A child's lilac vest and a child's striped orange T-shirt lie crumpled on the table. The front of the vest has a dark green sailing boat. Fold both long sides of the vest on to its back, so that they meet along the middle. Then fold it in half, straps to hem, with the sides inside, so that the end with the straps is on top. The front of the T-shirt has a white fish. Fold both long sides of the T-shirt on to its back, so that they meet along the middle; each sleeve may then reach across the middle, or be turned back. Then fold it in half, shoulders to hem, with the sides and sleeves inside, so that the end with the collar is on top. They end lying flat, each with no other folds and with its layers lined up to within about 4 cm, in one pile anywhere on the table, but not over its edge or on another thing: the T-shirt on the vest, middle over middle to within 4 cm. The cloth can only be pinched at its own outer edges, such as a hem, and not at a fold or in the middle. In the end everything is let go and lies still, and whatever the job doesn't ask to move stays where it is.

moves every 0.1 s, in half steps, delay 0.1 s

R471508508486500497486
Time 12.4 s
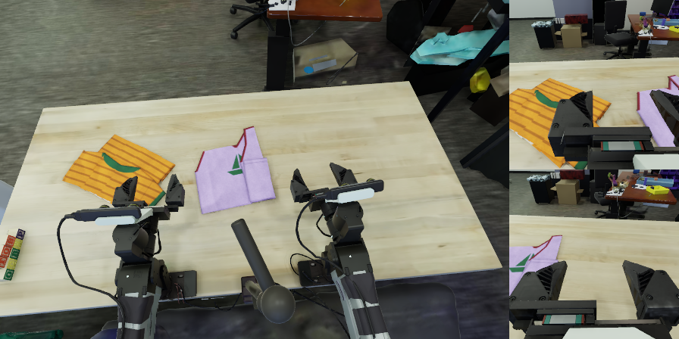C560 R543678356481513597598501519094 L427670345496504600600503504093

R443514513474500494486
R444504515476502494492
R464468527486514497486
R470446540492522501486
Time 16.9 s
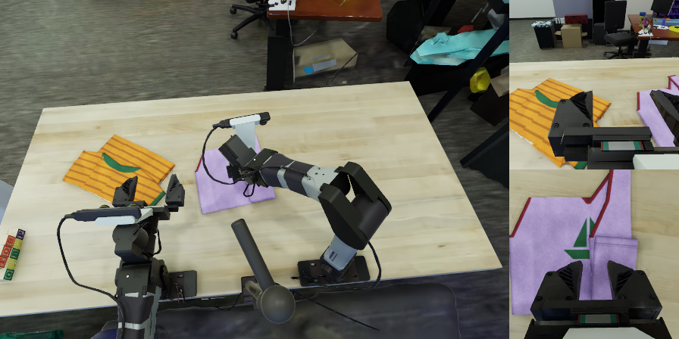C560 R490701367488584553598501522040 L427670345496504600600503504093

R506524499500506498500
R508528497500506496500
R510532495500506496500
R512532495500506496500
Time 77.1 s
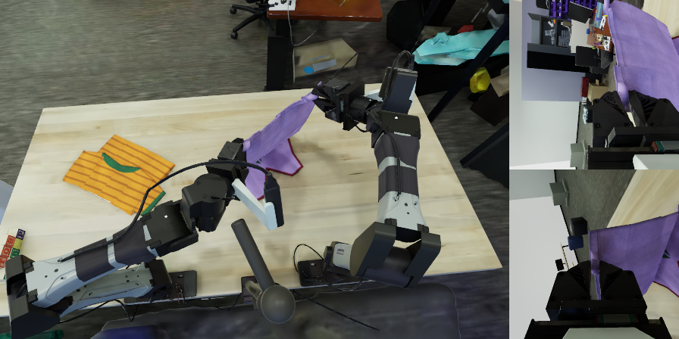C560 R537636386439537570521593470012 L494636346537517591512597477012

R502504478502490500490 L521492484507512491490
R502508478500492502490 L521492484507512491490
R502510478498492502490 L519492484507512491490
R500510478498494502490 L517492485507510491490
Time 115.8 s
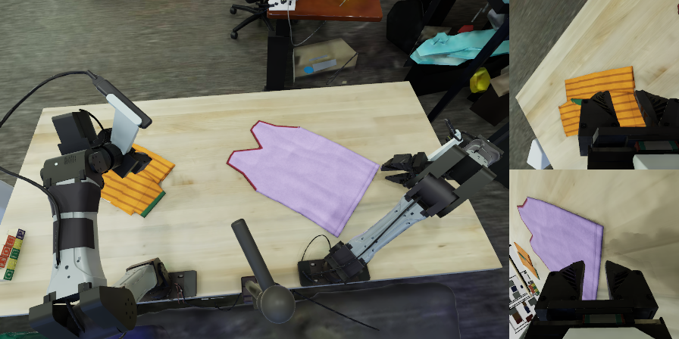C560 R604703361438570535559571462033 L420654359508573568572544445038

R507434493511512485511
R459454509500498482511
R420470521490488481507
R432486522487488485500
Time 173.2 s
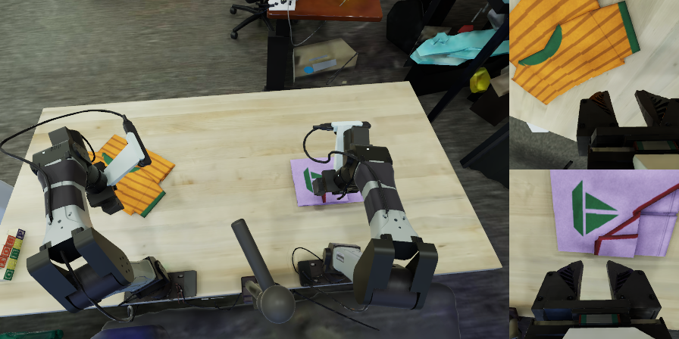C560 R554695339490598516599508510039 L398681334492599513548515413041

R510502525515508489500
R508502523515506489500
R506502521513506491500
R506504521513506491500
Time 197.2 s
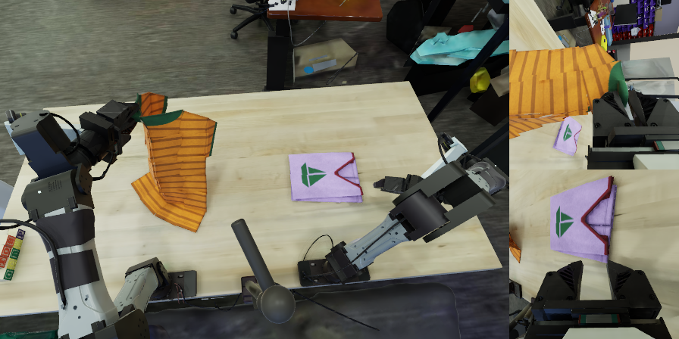C560 R591692343440567544576564505039 L430620361529529591530407520011

L511540555501484516490
L504532547501486512490
L496536550499482512490
L501542552501482514490
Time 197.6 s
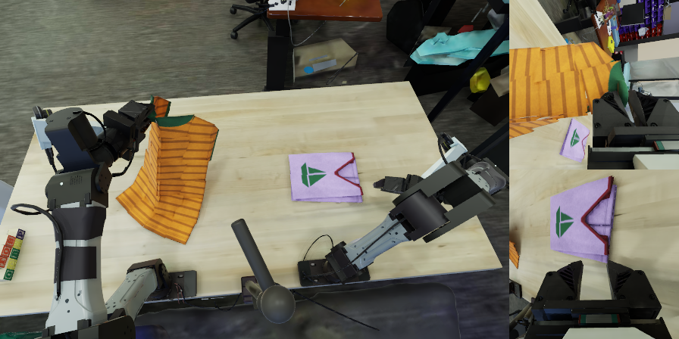C560 R591692343440567544576564505039 L436627367526533591536409522011

L515552558499486516490
L506540549499486514490
L500538550501484514490
L504536551503484514490
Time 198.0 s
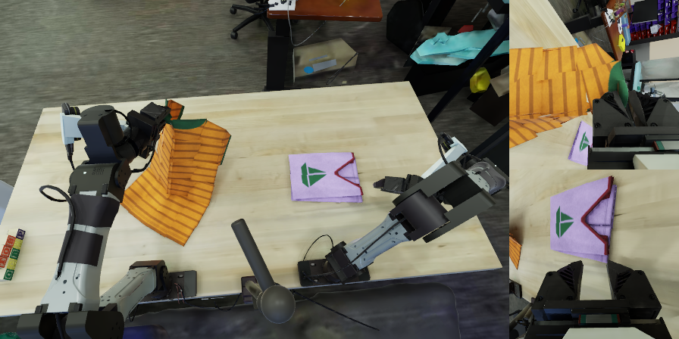C560 R591692343440567544576564505039 L442636372524538589541413527011

L517548556503488516490
L508540547501488514490
L508542547501488514490
L510540549503486516490
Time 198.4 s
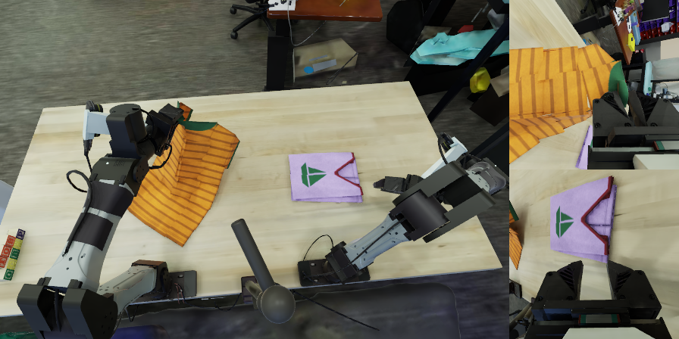C560 R591692343440567544576564505039 L447645378521543588547416529011

L521550554500488518490
L510544545501488516490
L508544545498488518490
L510544547500488520490
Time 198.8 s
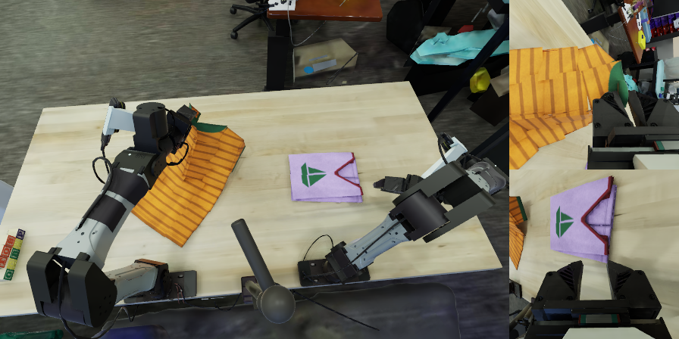C560 R591692343440567544576564505039 L453653383518547586552421532011

L522554552498490522490
L514538543500490518490
L510530545500488518490
L514522551502488518490
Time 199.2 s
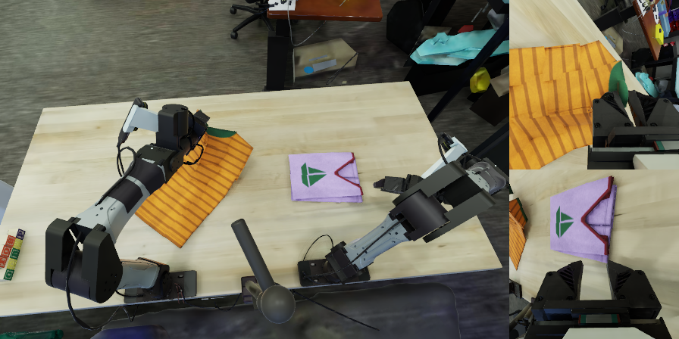C560 R591692343440567544576564505039 L459665388514554583560428536011

L523534558502488522490
L514528547502490518490
L510534543500488520490
L510536545500488522490
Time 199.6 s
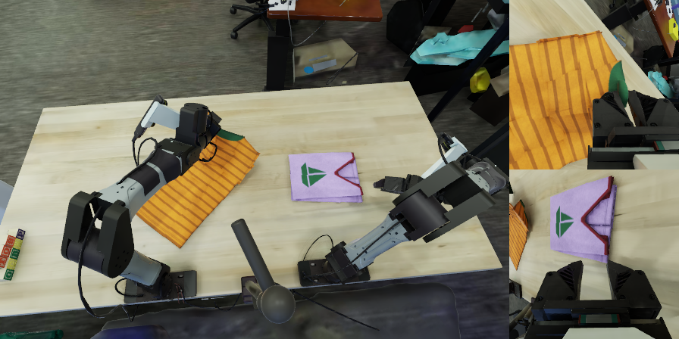C560 R591692343440567544576564505039 L465673393510558581566435538011

L520544552498490526490
L513540539498490522490
L507546537496490526490
L507548537494488528490
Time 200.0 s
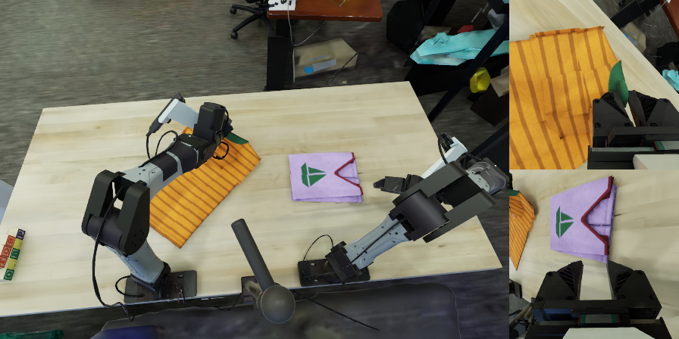C560 R591692343440567544576564505039 L471681398504561579572443540011

L514560541491490531490
L506556529492490527490
L498566520487490533490
L494562520485488535490
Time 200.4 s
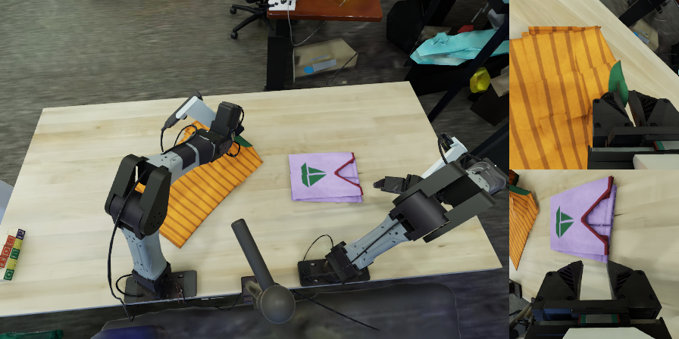C560 R591692343440567544576564505039 L477689403498564577577452542011

L498562522485490537490
L491556511487490531490
L484552503487490531490
L480544504487490529490
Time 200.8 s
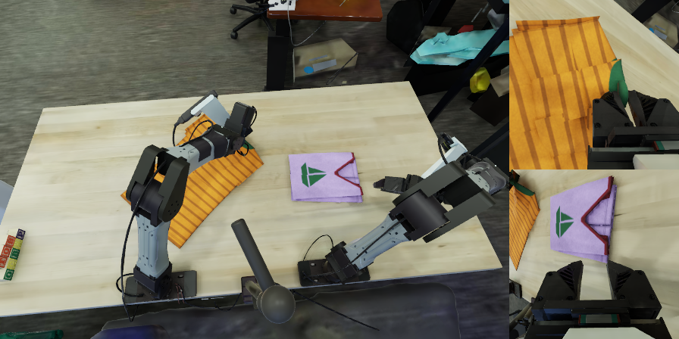C560 R591692343440567544576564505039 L480697406491568573582463544011

L481540506490490527490
L482538502490492525490
L480538498490492525490
L480534498492492523490
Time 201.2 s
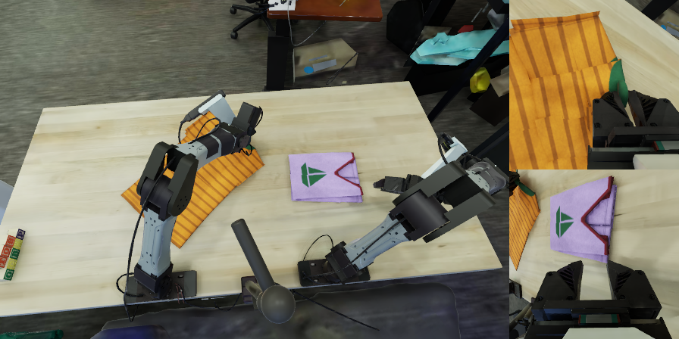C560 R591692343440567544576564505039 L482701408486570570584471546011

L480532500492492523490
L480532500492492523490
L480530500492492521490
L476526496494492520490
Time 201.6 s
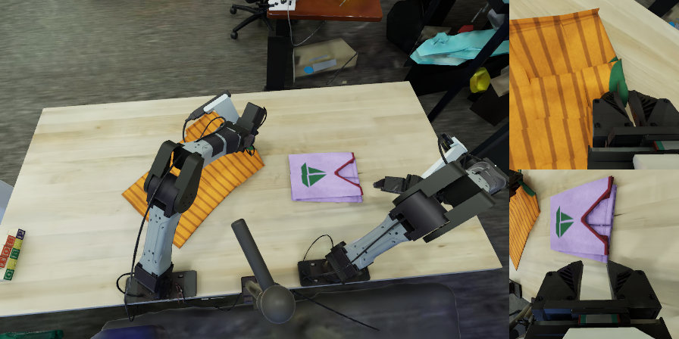C560 R591692343440567544576564505039 L483703408482571568585476547011

L474522494494492518490
L474518496497492516490
L476516496497494514490
L476516498497494514490
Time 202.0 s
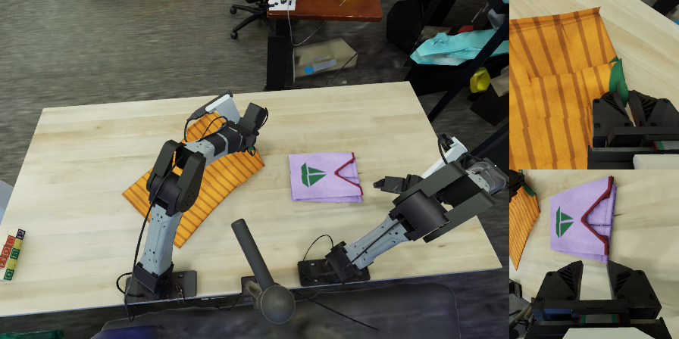C560 R591692343440567544576564505039 L482704408481571567585478547011

L476516498497494514490
L480516498497494512490
L484510497499494508490
L490502499500496504490
